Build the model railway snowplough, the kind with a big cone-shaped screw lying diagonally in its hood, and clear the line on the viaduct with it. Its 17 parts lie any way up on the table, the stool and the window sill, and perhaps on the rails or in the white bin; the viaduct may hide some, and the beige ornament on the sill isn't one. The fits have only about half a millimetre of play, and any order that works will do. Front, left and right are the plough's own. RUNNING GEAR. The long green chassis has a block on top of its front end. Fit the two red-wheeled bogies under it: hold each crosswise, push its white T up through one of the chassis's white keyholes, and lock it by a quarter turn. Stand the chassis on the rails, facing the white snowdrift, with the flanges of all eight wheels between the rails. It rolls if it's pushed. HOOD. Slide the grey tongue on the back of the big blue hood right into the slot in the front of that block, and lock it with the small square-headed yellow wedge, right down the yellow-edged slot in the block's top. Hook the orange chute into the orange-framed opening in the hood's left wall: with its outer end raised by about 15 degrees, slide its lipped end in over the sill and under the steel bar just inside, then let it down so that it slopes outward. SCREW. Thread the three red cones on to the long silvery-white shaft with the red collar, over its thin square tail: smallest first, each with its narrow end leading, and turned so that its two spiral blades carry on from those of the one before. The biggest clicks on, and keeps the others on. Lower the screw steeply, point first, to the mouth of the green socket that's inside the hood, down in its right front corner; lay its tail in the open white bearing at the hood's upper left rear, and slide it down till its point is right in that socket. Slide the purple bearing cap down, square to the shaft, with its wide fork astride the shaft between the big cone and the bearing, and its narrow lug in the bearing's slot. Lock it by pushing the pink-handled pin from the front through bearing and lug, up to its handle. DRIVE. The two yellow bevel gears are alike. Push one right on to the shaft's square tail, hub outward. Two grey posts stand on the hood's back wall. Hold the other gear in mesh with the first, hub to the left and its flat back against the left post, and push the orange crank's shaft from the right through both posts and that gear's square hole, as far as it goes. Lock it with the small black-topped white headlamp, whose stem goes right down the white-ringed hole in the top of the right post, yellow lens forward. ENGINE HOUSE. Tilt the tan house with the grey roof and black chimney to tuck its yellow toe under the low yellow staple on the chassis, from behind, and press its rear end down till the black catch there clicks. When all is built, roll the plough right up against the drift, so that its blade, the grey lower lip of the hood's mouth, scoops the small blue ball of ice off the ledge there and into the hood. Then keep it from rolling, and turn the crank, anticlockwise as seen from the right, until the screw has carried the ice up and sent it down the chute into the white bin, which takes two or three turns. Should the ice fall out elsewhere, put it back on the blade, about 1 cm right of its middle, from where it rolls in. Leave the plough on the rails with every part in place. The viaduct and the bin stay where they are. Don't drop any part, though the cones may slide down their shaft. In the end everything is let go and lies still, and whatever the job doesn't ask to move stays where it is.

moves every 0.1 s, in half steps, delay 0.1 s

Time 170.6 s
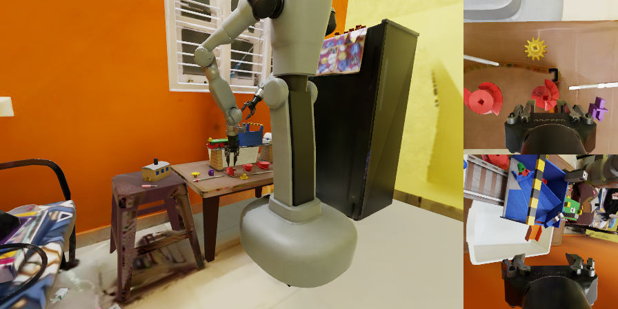C514 R519532658440572465450432446079e628422654 L501600567500600501416500446042e464447540

L503512500
L503512500
L502510501
L502508501
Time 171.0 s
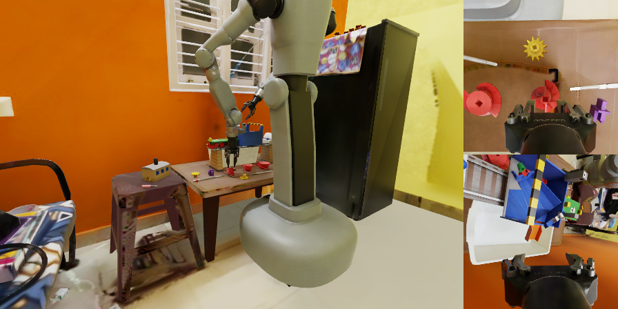C514 R519532658440572465450432446079e628422654 L501602567500600500416500446042e465449540

L502508501
L501510498
L503510500
L503510500
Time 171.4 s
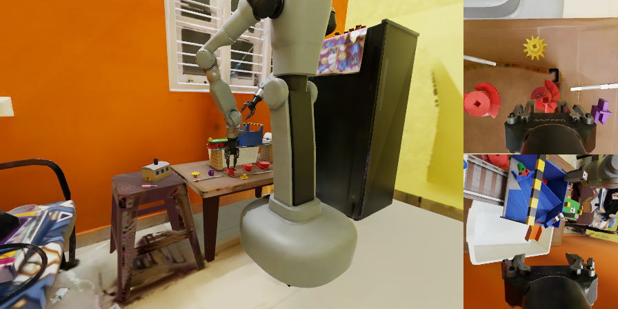C514 R519532658440572465450432446079e628422654 L500604567500600501416500446042e466450540

L503508500
L501504498
hold
hold
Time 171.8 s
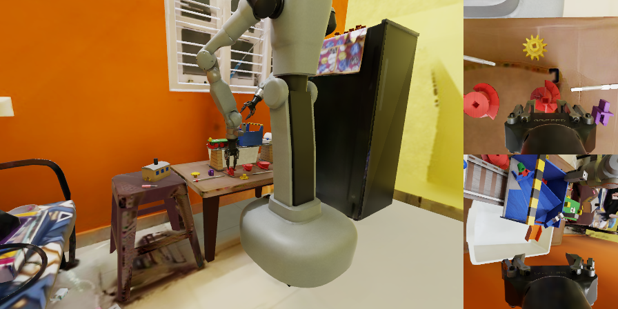C514 R519532658440572465450432446079e628422654 L500605567500600501416500446042e467450540

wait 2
L503500500500500500460
L503500500500500500460
L502500501500500500471
L500500500500500500479
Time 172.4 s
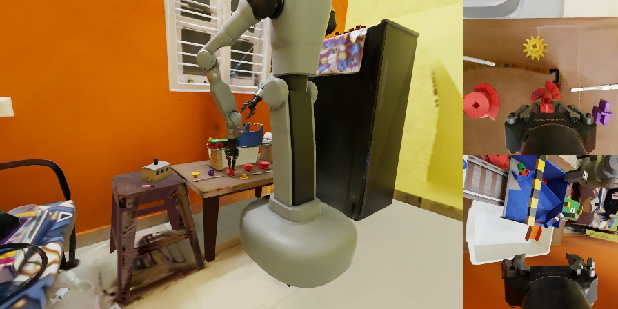C514 R519532658440572465450432446079e628422654 L501605567500600500416500446022e466450540

L500500500500500500479
L500500500500500500479
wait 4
L500488500
L500476500
L499470502
L500472500
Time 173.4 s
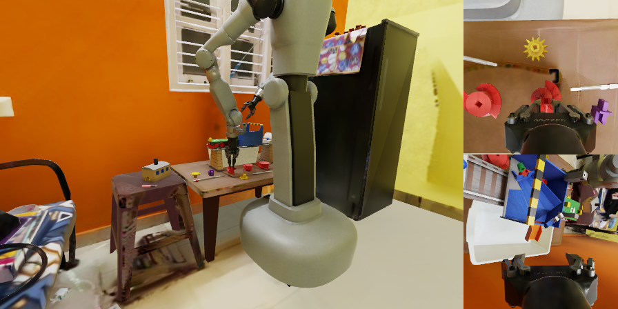C514 R519532658440572465450432446079e628422654 L501602567500600500416500446022e465449540

L501472498
L498470499
L498470499
L500472500
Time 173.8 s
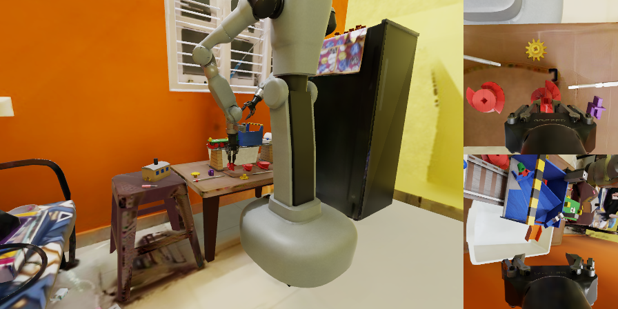C514 R519532658440572465450432446079e628422654 L501596567500600501416500446022e462445539

L501484498
L501494498
hold
L497500498
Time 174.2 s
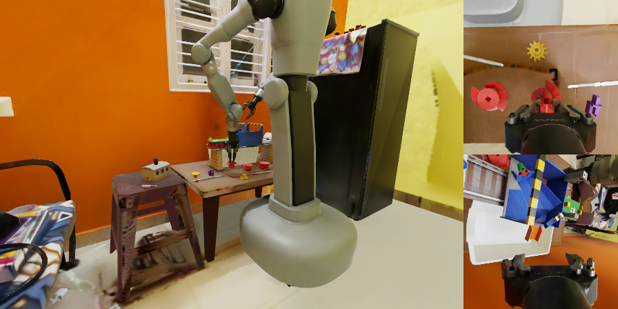C514 R519532658440572465450432446079e628422654 L501594567500600501416500446022e461443539

hold
hold
L500500503501500498490e498498499
L512498511503502492490e496498495
L528492520508504486490e492496487
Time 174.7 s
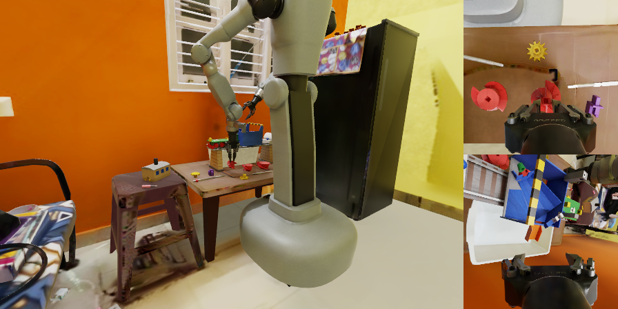C514 R519532658440572465450432446079e628422654 L502594567501600501415502447022e460443538

L541486532512504479490e488494482
L558480536514504470490e487494476
L567470540517506466490e485492472
L572456544520506462490e484490467
